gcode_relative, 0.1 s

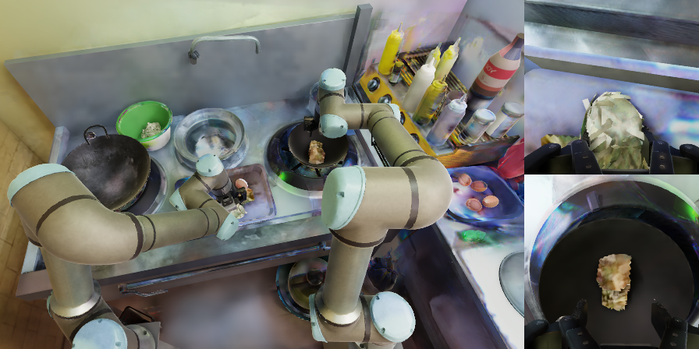R 659 -319 182, 18 -4 -98, 19 98 0, 69. L 463 35 23, 4 -16 -99, -28 95 -16, 50. Camera -121 -46 1085, 56 -3 -83, -9 -100 -2

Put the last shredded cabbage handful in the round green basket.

T1 G91 G1 X0.0 Y0.0 Z0.0 A0.0 B0.0 C0.0 S69.7
T2 G91 G1 X0.4 Y-0.3 Z9.8 A0.0 B0.0 C0.0 S48.8
